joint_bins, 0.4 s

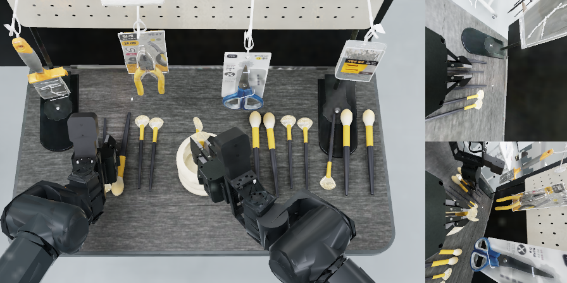R joints -24 -21 50 -90 -41 24 -16, 546 33 148, 74 50 -44, 52 -85 -8, 10. L joints -23 24 -38 -67 53 22 28, 589 239 25, 75 7 -66, 10 -99 0, 19. Camera 132 -9 1143, 39 2 -92, 5 -100 0

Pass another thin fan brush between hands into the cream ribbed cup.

127 128 128 128 126 130 128 86 127 127 127 132 127 126 125 0
